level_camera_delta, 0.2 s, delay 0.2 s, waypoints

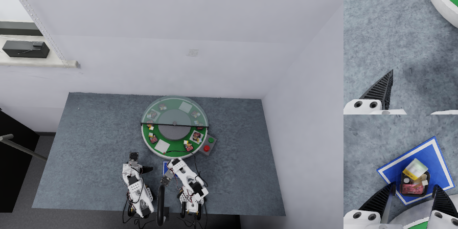R 31 953 195, 2 100 2, -83 1 56, 52. L -172 933 215, -25 78 57, 96 28 5, 113. Camera 974, 2 89 46, 100 -2 0

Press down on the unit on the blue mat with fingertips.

R491491507500500500470 L500500500500500500500
